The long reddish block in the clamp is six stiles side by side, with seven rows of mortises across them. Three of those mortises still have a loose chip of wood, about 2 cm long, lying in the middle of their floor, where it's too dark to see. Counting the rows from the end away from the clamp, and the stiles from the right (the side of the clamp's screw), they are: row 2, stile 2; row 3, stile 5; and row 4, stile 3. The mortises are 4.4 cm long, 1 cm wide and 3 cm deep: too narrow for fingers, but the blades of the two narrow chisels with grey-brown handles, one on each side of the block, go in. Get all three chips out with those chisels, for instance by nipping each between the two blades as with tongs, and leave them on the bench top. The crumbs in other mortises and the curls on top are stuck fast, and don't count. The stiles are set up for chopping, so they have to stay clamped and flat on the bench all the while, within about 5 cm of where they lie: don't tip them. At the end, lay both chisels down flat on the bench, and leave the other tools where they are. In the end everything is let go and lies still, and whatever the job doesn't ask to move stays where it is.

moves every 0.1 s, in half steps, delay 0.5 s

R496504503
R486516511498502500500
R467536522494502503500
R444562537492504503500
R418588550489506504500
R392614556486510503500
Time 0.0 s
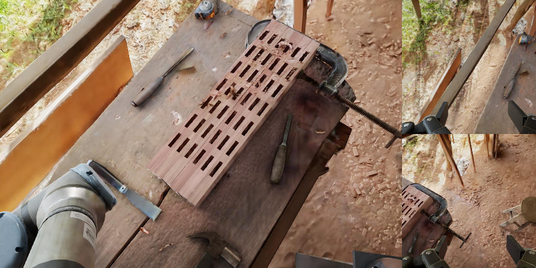C570 R625582313507587550599499488088 L397586342505588547599501488088

R368636557486512503500
R345656553486514501500
R325674542487514498500
R310686527489514494500
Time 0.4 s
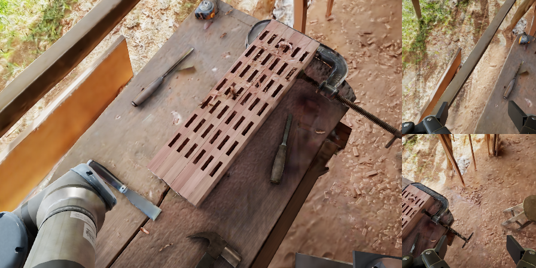C570 R621587316506588548599500487088 L397586342505588547599501488088

R350646515493510495500
R345652500495510493500
R342656482498512490500
R331672466502512489500
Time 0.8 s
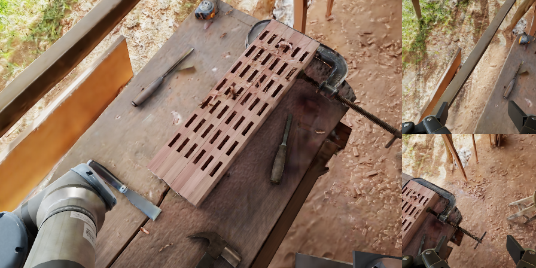C570 R605603323508591542598500482088 L397586342505588547599501488088

R325682447508512486500
R365642454508508490500
R373638440512508490500
R381634430517506491500
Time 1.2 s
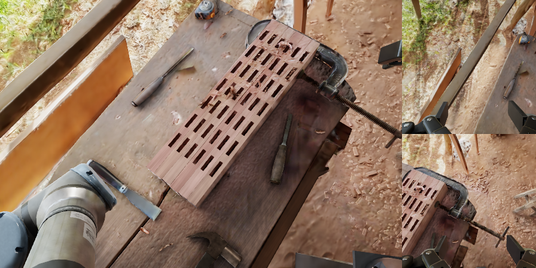C570 R585623324512592538597497477088 L397586342505588547599501488088

R384638420521504492500
R390638412525504493500
R402630410528502497500
R417618412529500501500
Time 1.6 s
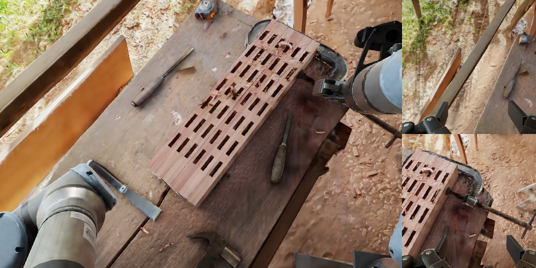C570 R567641320517590539596493473088 L397586342505588547599501488088

R432602419529498503500
R446586429527496503500
R459568441525496505500
R469552453521496504500
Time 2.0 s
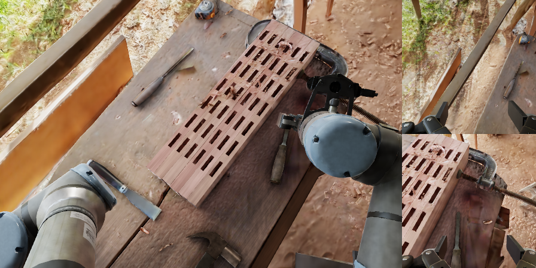C570 R552659310522586546595492470088 L397586342505588547599501488088

R480536467515496503500
R486522480509498502500
R492512489
R497506494
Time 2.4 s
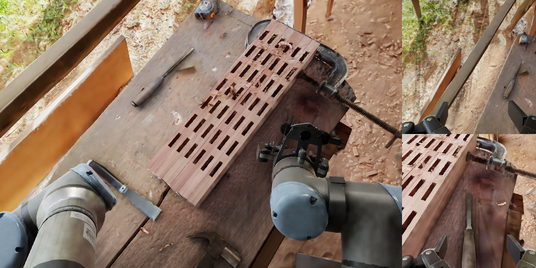C570 R544671300521580556595496470088 L397586342505588547599501488088

R497504496
hold
hold
L499504504
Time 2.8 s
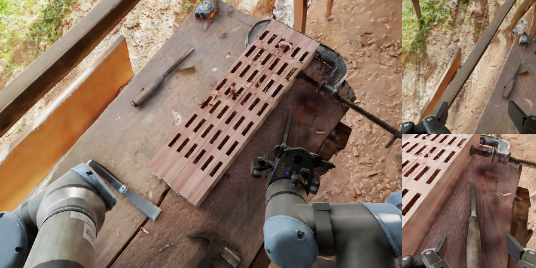C570 R541675296519577561596499471088 L397586342505588547599501488088

L499512514500502500500
L498528531502506500500
L499550551502510500500
L501572573504514499500
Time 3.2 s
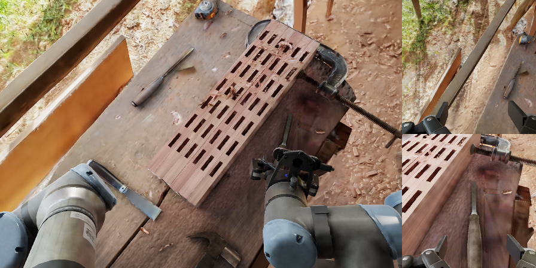C570 R541676296519577561596500471088 L397586342505588547599501488087

L508596590504518499500
L517620603506522499500
L532642610506526497500
L549662609508528497500
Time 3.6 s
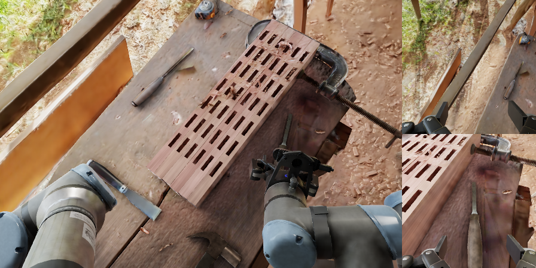C570 R541676296519577561596500471088 L397587344506588547599501486087

L568680603508530497500
L586692592508532497500
L605702574508534497500
L622706555509534496500
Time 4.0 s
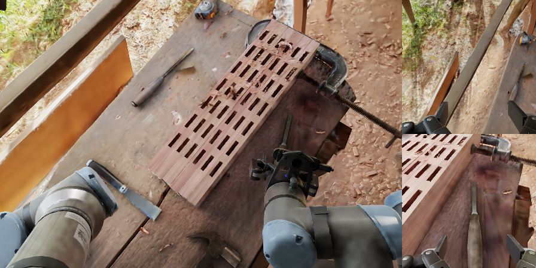C570 R541676296519577561596500471088 L397599355509587548598501479087

L634706530509536494500
L643700506509536494500
L649690483507534495500
L649678460507534495500
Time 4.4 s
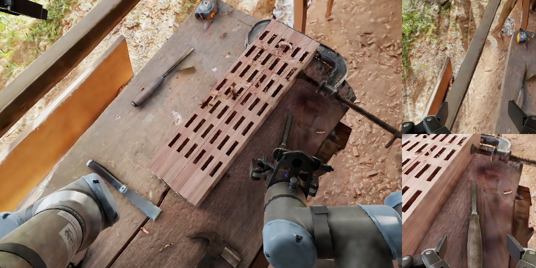C570 R541676296519577561596500471088 L405621368517586549594501467087

L646660443507532495500
L635642428505530495500
L624622422506528497500
L609602419506524497500
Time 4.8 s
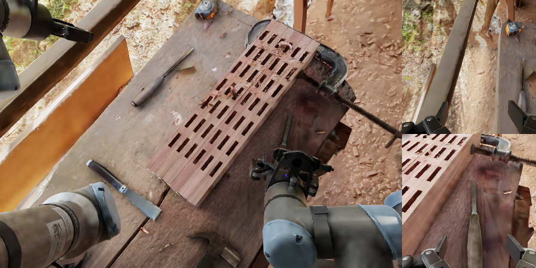C570 R541676296519577561596500471088 L421645372526583549588500453087

L592582424504520497500
L574562436504516497500
L554542449502512498500
L535526467502508498500
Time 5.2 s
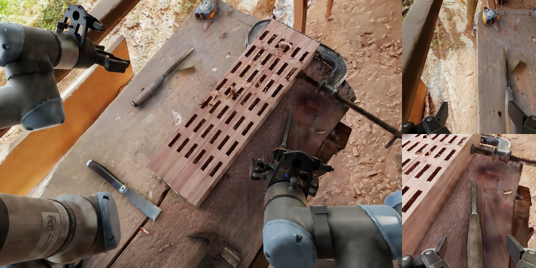C570 R541676296519577561596500471088 L438664366534581547582500442087

L521514480
L510508490
L505504495
L504502497
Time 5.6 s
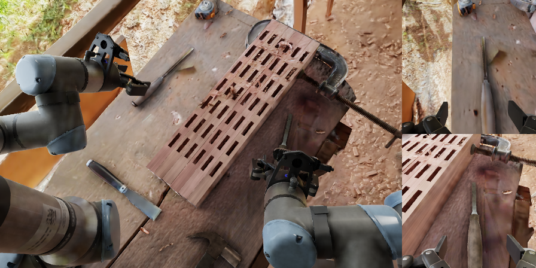C570 R541676296519577561596500471088 L448674357538580546577500436087

hold
hold
hold
hold
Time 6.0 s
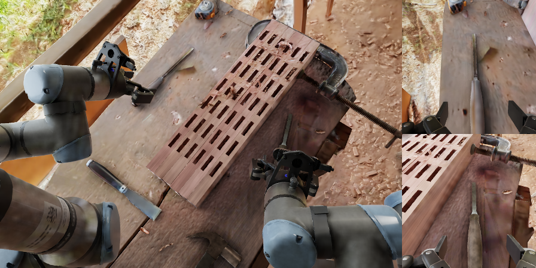C570 R541676296519577561596500471088 L451675355540580545575500434087

hold
R500508500500500500460 L500508502500500500460
R500514498500502500460 L500516502500500500460
R500516498500502500460 L501516504500500500460
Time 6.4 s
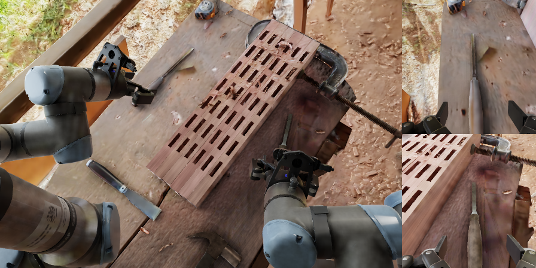C570 R541676296519577561596500471088 L451676355540580545575500434087

R500520498 L501520504
R500522498500502500469 L501520504500500500462
R500522498500502500486 L500522502500500500477
R500522498500502500494 L500520502500500500491
R500520498500502500494 L500520502500500500494
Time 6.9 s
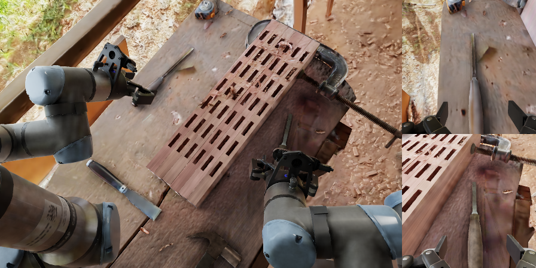C570 R541676296519577561596500471073 L451677355540580545575500434079

R500520498 L500520502
R500518500 L500518500
R500518500 L500516500
R500516500 L500514500
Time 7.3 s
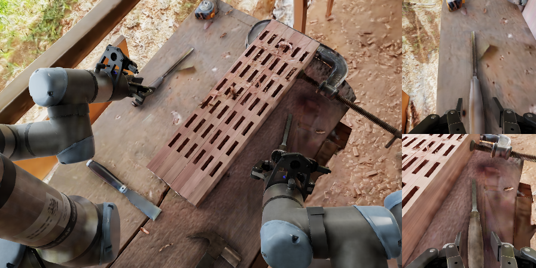C570 R541678296519577561595500470045 L451679355540580545575500434046

R502514500 L500514500
R502512500 L500512500
R502510500 L500510500
R502510500 L500510500
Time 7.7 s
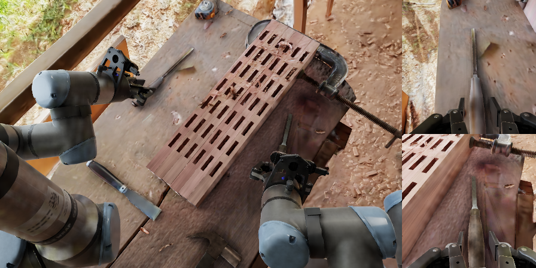C570 R541681295520577561595500469042 L451681356540580545575500434042

R500510500 L500508500
R500510500 L500508500
R500510500 L500508500
R500510500 L500508500
